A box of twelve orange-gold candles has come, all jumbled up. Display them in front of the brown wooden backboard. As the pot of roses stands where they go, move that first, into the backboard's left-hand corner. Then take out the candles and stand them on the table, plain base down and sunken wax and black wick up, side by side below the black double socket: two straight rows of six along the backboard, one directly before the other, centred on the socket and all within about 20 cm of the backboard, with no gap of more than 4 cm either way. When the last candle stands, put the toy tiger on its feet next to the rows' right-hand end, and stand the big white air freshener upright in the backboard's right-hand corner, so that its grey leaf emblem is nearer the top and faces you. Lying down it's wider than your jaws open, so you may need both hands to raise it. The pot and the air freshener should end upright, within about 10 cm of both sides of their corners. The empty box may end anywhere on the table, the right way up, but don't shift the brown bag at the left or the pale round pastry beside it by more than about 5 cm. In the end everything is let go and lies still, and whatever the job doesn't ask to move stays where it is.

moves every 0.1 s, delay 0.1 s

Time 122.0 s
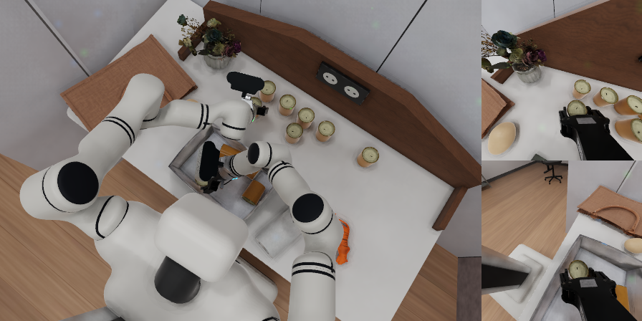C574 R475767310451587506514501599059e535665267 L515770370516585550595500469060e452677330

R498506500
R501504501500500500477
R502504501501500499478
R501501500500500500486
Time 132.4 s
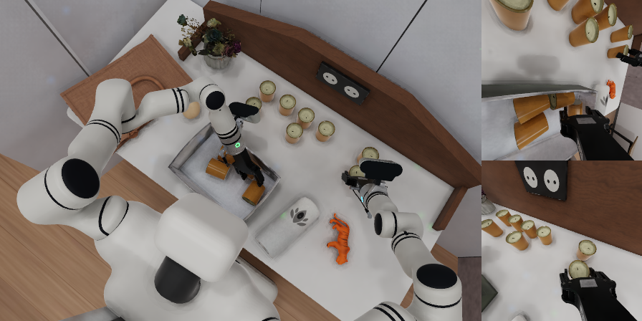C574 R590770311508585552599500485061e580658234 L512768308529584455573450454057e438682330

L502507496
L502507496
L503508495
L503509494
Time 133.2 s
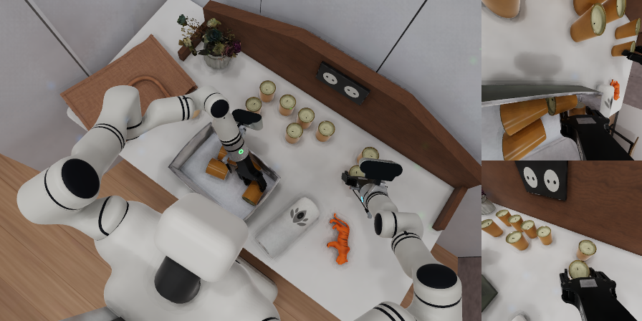C574 R590770311508585552599500485061e580658234 L513774305529584455573450454057e441685327

L502507495
L501505496
L501503498501500500480
L501503498501500500480
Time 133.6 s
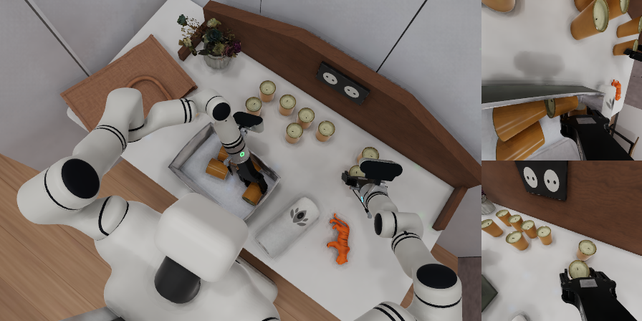C574 R590770311508585552599500485061e580658234 L514775304530584455573450454050e442686326

L499503498500500500487
L497503499500500501490
L497503499500500501490
L498503499500500501490
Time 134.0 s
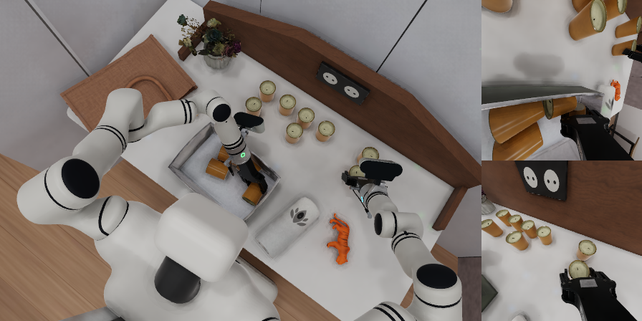C574 R590770311508585552599500485061e580657235 L515775304530584455573450454048e441685326

L498503499
L498503499
L497503499
L497503499
L498503499
L498503499
L497503499
L497503499
R500493497 L494493499
R499487494 L490483498
R501477494 L488471498498497501490
R501470495 L487466499496494502490
R499465494506500501500 L493466500493491503490
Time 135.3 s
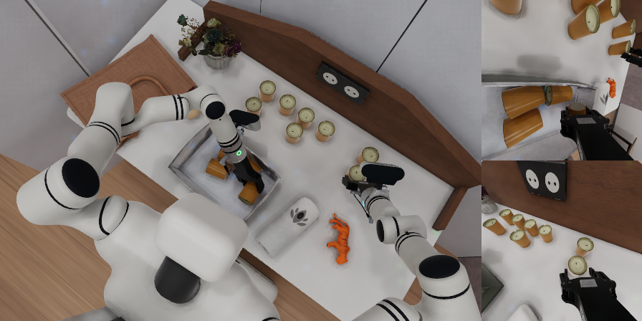C574 R589764305508586551599500485061e581647237 L510765303530584454576450459048e436683330

R496463492510500502500 L500467500491488504490
R492470483513502502500 L509470499490487504490
R486475479516503503500 L515473498490488504490
R488485484511502504500 L511483499493493502490
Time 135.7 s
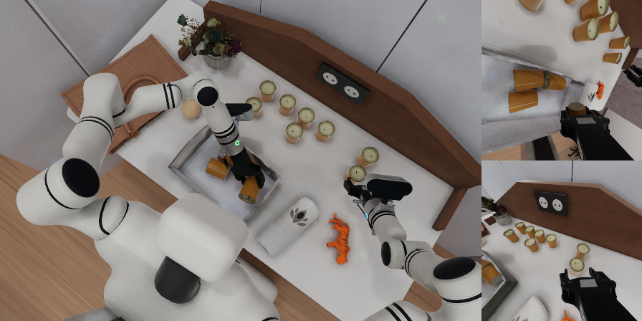C574 R585753302506577563599504486061e582638236 L512754303532580449584451477048e433679332

R489490481509502503500 L512487498494494502490
R484487478512502502500 L515486497492491503490
R480490475511503504500 L519484496492492502490
R480490475510503504500 L518485495492492502490
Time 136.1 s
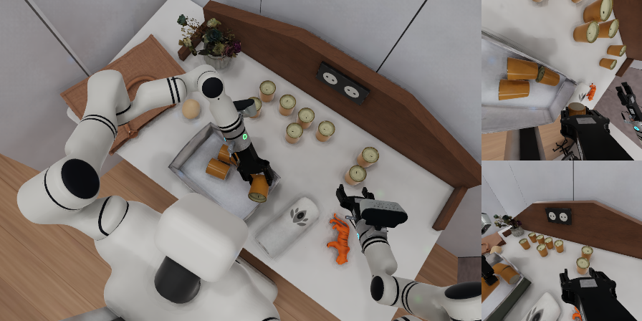C574 R577747294504564576598511485061e585643226 L518747302536575445588454494048e437678333

R478487475511502503500 L520485494492492502490
R477487474512502503500 L521486494491492502490
R476487475512503504500 L521486494491492502490
R473487477512503504500 L520486494491492503490
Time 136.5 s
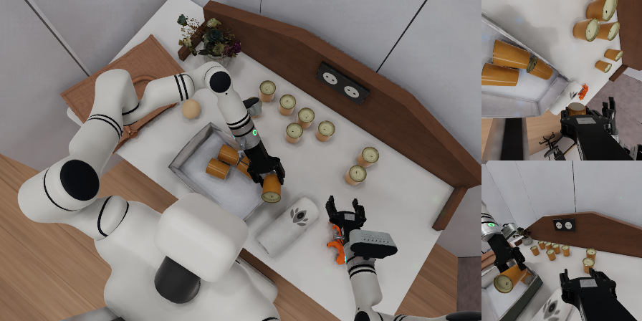C574 R567740286504549587598516486061e587652215 L526742300540570441590457510048e442677333

R474487478511502504500 L520486493491492503490
R473486480511502504500 L520485494491492502490
R473484482513502504500 L520484494490491502490
R475485485512502504500 L517486495491492502490
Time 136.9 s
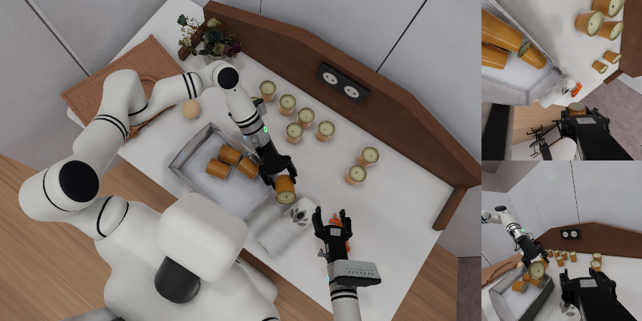C574 R556733279504533594597522488061e584664205 L533736298544564437590464526048e446677332

R473485487513502504500 L516484495490491502490
R467481489516503504500 L518480495487489503490
R472486494513502504500 L512486497492494502490
R482493498508502504500 L505495498
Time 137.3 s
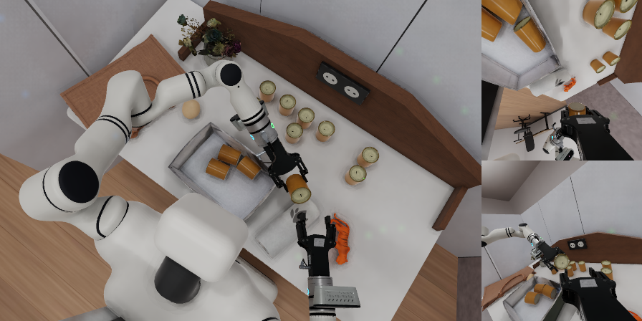C574 R545726276505514599596527491061e577676199 L539730296549558435587472540048e448677332

R490496501506501502500
R490497500505501501500
R492497500504501501500
R492497500504501502500
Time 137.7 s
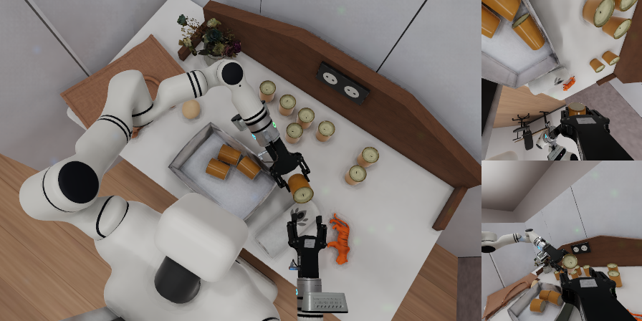C574 R542725276507507600595529491061e573682197 L539729296549558435587472540048e449677332

R493497501504501501500
R493497501504500501500
R496498500
hold
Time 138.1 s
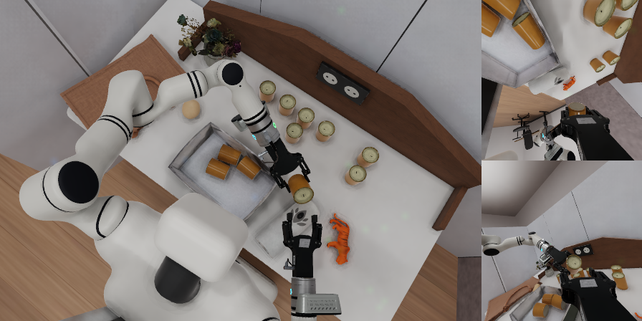C574 R539724277507502600595530493061e570685197 L539729296549558435587472541048e449677332

hold
hold
R501499509499501500500
R503498519
R502498523
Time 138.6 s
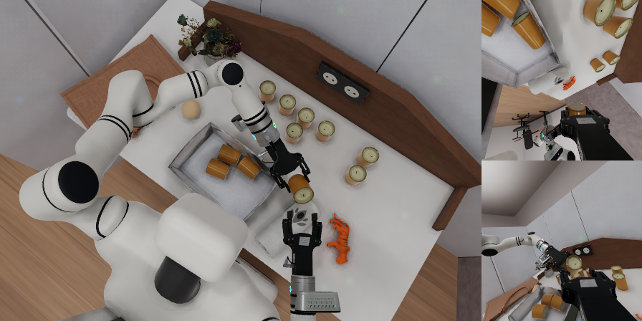C574 R540723280508503600595530491061e571685199 L539729296549558435587472541048e449677332

R500499520
R499500513
R499500510
R500501511
